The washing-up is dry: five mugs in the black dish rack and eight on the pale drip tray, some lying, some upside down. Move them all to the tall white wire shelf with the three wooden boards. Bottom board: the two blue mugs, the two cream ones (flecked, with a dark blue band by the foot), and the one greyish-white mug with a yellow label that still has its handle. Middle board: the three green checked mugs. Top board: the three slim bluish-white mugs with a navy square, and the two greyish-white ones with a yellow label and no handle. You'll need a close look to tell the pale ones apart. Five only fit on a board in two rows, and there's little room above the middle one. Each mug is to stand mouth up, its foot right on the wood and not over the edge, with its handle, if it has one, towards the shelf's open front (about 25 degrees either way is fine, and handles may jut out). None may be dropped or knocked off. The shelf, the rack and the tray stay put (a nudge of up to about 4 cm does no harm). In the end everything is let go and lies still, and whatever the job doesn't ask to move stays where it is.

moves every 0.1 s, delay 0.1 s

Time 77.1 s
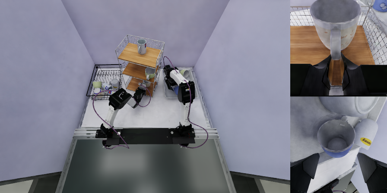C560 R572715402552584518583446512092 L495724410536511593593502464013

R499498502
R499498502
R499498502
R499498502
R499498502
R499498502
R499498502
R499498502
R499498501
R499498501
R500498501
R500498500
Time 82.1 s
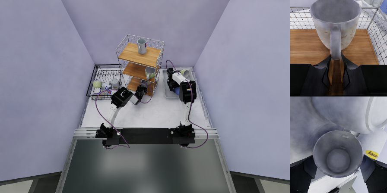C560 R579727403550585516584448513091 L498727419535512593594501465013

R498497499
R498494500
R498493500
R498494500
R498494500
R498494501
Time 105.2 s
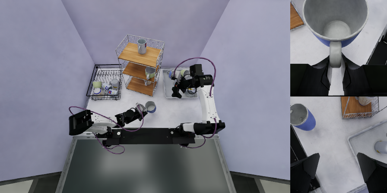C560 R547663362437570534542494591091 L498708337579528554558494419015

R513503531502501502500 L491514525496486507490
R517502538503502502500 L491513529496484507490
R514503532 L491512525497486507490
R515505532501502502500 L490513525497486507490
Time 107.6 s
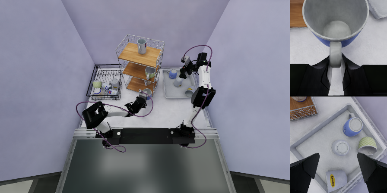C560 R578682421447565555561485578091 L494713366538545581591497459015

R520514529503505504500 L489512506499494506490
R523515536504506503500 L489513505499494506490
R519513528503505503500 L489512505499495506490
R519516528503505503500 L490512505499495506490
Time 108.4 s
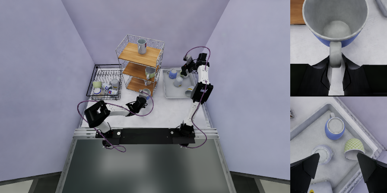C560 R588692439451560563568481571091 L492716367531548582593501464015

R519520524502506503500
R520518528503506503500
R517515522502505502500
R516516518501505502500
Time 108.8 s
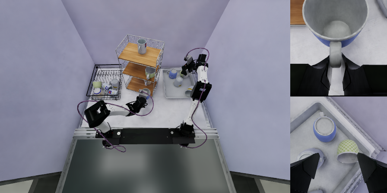C560 R592699448453558567572481567091 L491716368530548582594502465015

R515514513501505502500
R515511513502504501500
R515511512501504501500
R514511510500504501500
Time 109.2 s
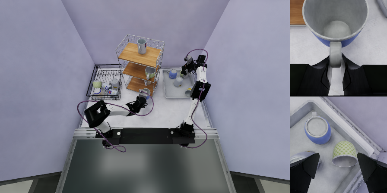C560 R594703451453556568573481566091 L491716368530548582594502465015

R513511508500504501500
R512511506499504501500
R512510505499503501500
R512512505499503501500
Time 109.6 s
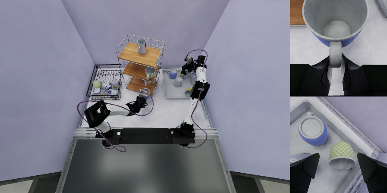C560 R595705454454555569574481564091 L491716368530548582594502465015

R512512504499503501500
R511510502498503501500
R510507501499503501500
R509505500499503501500
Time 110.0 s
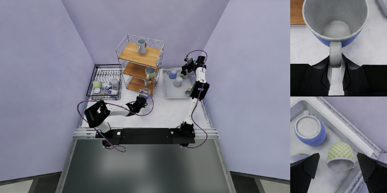C560 R596707455454555570574481564091 L491716368530548582594502465015

R508505499498503501500
R508505498498503501500
R508506498498503501500
R508506498498502500500
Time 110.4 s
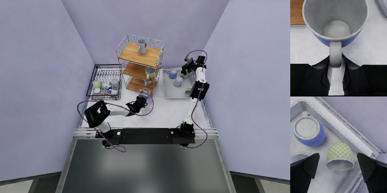C560 R596706455454555570575481563091 L491716368530548582594502465015

R506505498
R503505499
R500504499
R499502499
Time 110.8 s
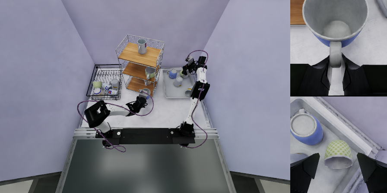C560 R599708455456555571576482562091 L491716368530548582594502465015

hold
hold
hold
hold
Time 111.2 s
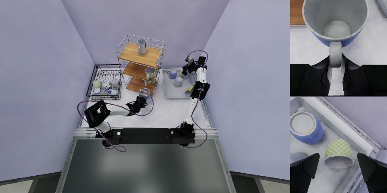C560 R599708454456556570576482562091 L491716368530548582594502465015

R500498501
R500498501
hold
hold
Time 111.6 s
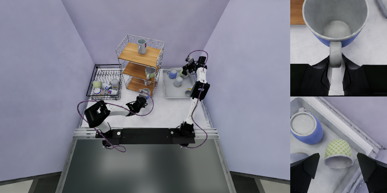C560 R599708454456556570576482562091 L491716368530548582594501465015

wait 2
R502510502500500501500 L505500509
R504518504500500502500 L510500518500501499490
R505526506499500502500 L514500527
R503531507499500503500 L515497534
R503528506 L514494534
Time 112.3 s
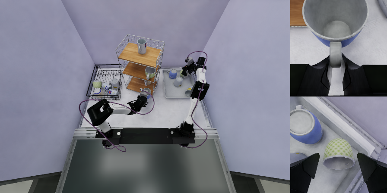C560 R599713455456557569576484562091 L494718372530549581594501465015

R503520506 L514493531
R502513505503500501500 L513495528502502500490
R501514504503500501500 L512498527502502500490
R499520501 L510502525502502500490
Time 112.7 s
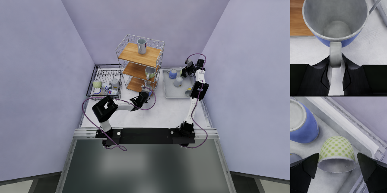C560 R601719457456557570577483562091 L497719380531549582594499465015

R499520500500499502500 L509505524503502500490
R499515500 L508507521503501500490
R499510500 L508506519503501500490
R499506500 L507502517503501499490
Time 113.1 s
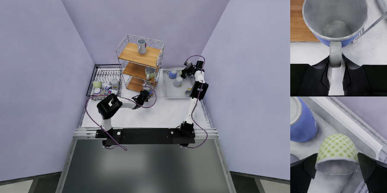C560 R601724457456557569577484562091 L499724386530550581594500465015

R498503500 L506499515503501499490
R498503500 L505498513504501499490
R498503500 L504499512503501499490
R497504499 L504499510503501500490
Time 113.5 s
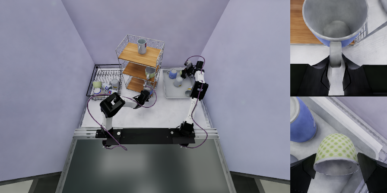C560 R601723457456557570577483562091 L500727387530550581594500465015

R497504498 L502500509
R497503498 L501502507
R498502499 L500502506
R499500500499500501460 L499502505
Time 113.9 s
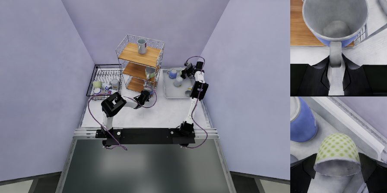C560 R601725457455556569577484562091 L501727388531548582594499465015

R500499500500500501460 L498502504
R500499500499501501460 L497502504
R500500500499501500460 L497502503
R500500500499501500460 L497502503
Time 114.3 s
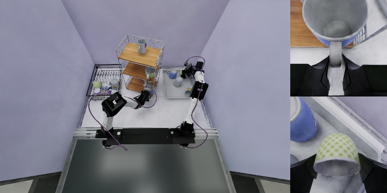C560 R601724457455556570577484562083 L501727389532547582594499465015

L497501503
L498501502
L498501501
hold
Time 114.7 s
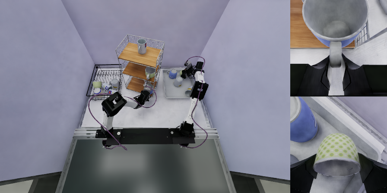C560 R601724457455556570577485562083 L500728389531547583594500465015

hold
hold
L500501500499500501514
L500501500499500501514
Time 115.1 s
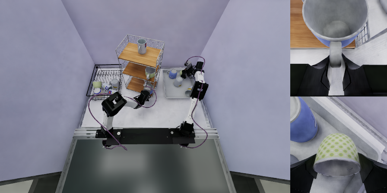C560 R601724457455556570577485562083 L500728390531547583593500464015

L500501500499500500513
L497506497
L495509495497500503500
L495509494497500503500
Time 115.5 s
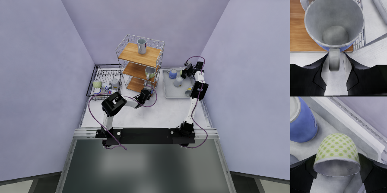C560 R601724457455556570577485562083 L502726391532545583594499465028

L495509494497500502500
R500491498499500500490 L492505487497500502500
R500482497498500501490 L488500480497500502500
R500468497498502502490 L486493473499500502500
R501455499501503502490 L489480471503499499500
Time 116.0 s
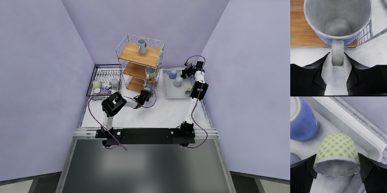C560 R601724455455558568578489562083 L498729388530549582594502465028

R502443496502507504490 L495469470508498497500
R503435492504511506490 L498468469511497496500
R504432491505512506490 L498473474511496496500
R503420488507513507490 L498473472513496495500
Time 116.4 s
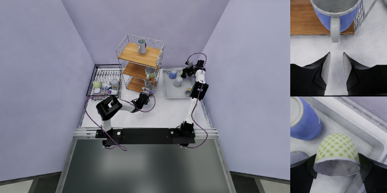C560 R600722450457563564584503554083 L496724377531546583593505463028

R504420498512509503490 L497476483511495495500
R501421495511509504490 L498473477512495494500
R500429495510508504490 L500471477512496494500
R497436488507510506490 L502469469514496494531
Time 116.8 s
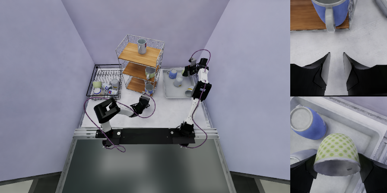C560 R601711447460562568589508545083 L496721371531540586593507464028

R496437484506511507490 L506468464515497494531
R496437482506511507490 L506468465515496494523
R495434484507511506490 L508469465516496495500
R494436484507512506490 L509469467516496495500
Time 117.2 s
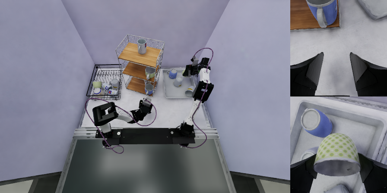C560 R600706441463563568593520533083 L500716359534529589592508462059

R493441483506511507490 L510470468515496495500
R490446480505512508490 L514473471515497497500
R488448479504513509490 L518478473514497499500
R489454482504511507490 L516483481511497500500
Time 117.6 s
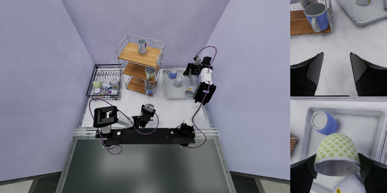C560 R598698434466564569594530519083 L506708348537515592592509461059

R486453482504513508490 L520480486510497499500
R482455480502514509490 L520477490509497498500
R475460474499516511490 L518482494508498499500
R469461474499516512490 L514489496506498501500
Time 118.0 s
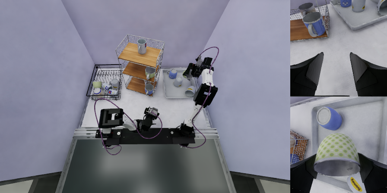C560 R595694427470567568592540501083 L513705343537506593592514462059

R461464474497516512490 L507493498504499501500
R456468474496516513490 L504494499503498500500
R455473475495516512490 L502495498
R455478474494515511490 L502497498
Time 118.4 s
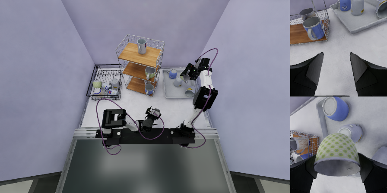C560 R584691417473572564583551478083 L515703343536503593592517464059

R466479481497512508490 L502498498
R467481481497512507490 L503498497
R466482480497512507490 L503498497
R468484481497511506490 L502499497
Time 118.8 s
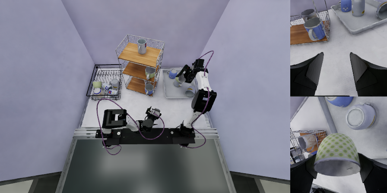C560 R574691411475577559575554461083 L515703343536502593592516465059

R464483478497511506490
R463484478497512506490
R465486477496512505490
R464487475495512505490
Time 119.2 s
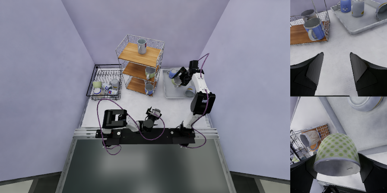C560 R564691405476581553568553449083 L515702343535502594592516465059

R463488474495512504490
R465491472495512504490
R464492469494513503490
R465492468495513502490
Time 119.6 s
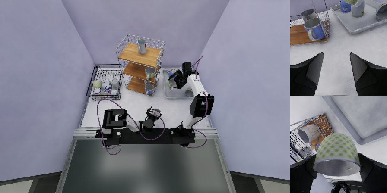C560 R553692397478586545560549436083 L515702343535502594592516465059

R467493468495514501490
R468495465495514500490
R470496464495514499490
R472497464495513499490
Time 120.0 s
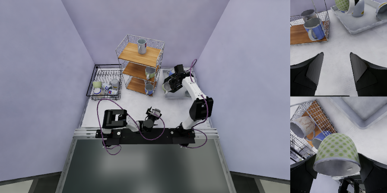C560 R542693387483591538552541425083 L515702343535502594592516465059

R474498463495513498490
R478499464496512497490
R482499467497511497490
R490498476499508498490
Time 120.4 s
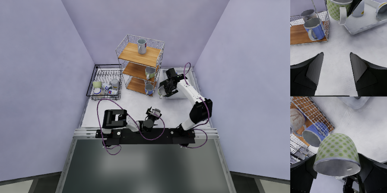C560 R531695375489595530545531417083 L515702343535502594592516465059

R494497481501507498490
R496497483502506498490
R494497483502504497490
R493496483502503498490
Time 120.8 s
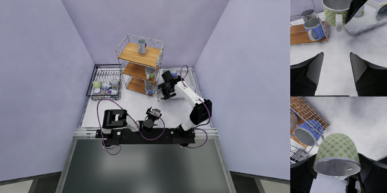C560 R528696371493596527541528413083 L515702343535502594592516465059

R496495487503502499490
R498495489503502499490
R498495490504501499490
R497496489503500499490
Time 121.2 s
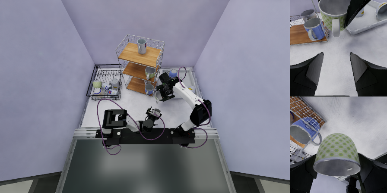C560 R526696368495597526539526411083 L515702343535502594592516465059

R497496488503499499490
R499496490503499499490
R501495492504499499490
R502495494504499499490
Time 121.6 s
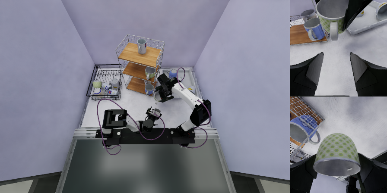C560 R524697365496597525538524411083 L515702343535502594592516465059

R503495495504499499490
R503495496504498500490
R503495496504498500490
R502494497504498500490
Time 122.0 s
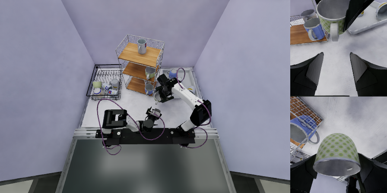C560 R525697364496597525538525411083 L515702343535502594592516465059

R500495500504498500490
R499498501
R499502502
R499502502
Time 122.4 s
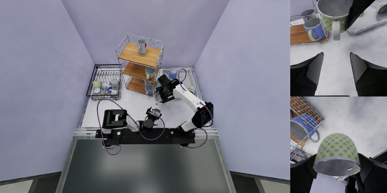C560 R525695364496596528539527412083 L515702343535502594592516465059

R499501502
R499500502
hold
hold
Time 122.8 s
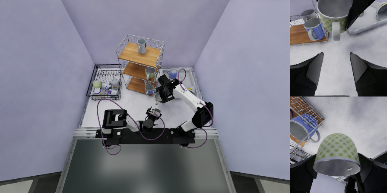C560 R525695364496596529540528413083 L515702343535502594592516465059

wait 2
L504499509500500498500
L508499516501500496500
L508498515501500496500
L511495518501500495500
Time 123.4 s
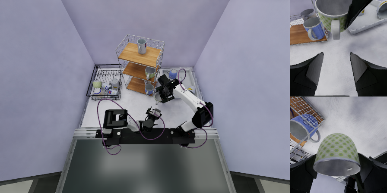C560 R525695364496596529540528413083 L515705345535503594592518465059

L512489516501500494500
L514486516501500493500
L512488515501500494500
L511490513501501495500
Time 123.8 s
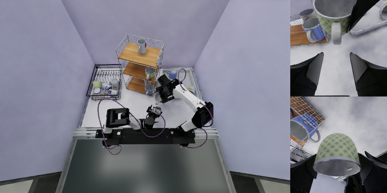C560 R525695364496596529540528413083 L517705349534502594593517466059

L510491512501501495500
L509491512501501495500
L509490512501500495500
L509489510501500495500
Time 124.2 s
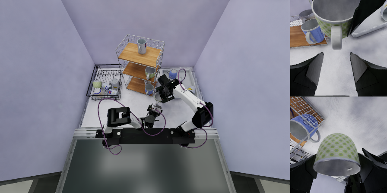C560 R525695364496596529540528413083 L517705352534502594593517466059

L508488508501500495500
L507489505501501495500
L506490504501501496500
L506491504501500496500
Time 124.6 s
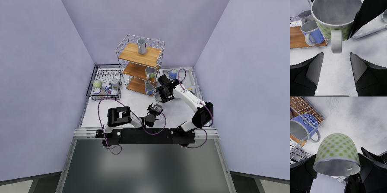C560 R525695364496596529540528413083 L518705353534502594593516466059

L505491504501500496500
L505491504501500496500
L503493502500500497500
L502495501
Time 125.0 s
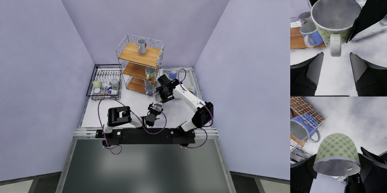C560 R525695364496596529540528413083 L519704354534501594593514466059

L501497500
hold
hold
hold
L500499500500500500460
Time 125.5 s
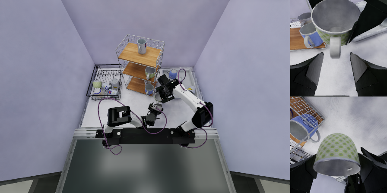C560 R525695364496596529540528413083 L519703354534500594593514466059

L500499500500500500460
L500499500500500500460
L500499500500500500479
L500499499500500500483
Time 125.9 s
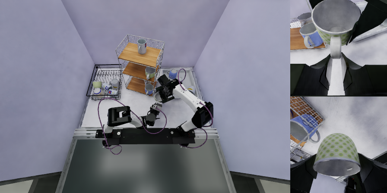C560 R525695364496596529540528413083 L519703354534500594593514466017

L500499499500500500484
L500499499500500500484
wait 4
R499500500500500500514
R499500500500500500509
